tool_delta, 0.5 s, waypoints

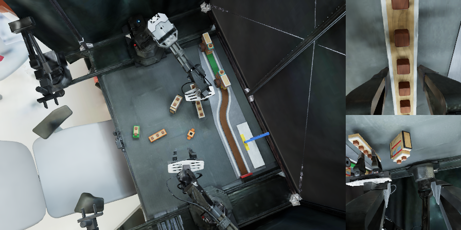R 48 1127 68, -12 74 66, -99 -8 -9, 46. L 141 1309 342, -1 100 2, 97 1 25, 31. Camera 1349, 1 98 20, 100 -1 0

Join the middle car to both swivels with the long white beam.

R500500500500500500501 L473417412486488568469
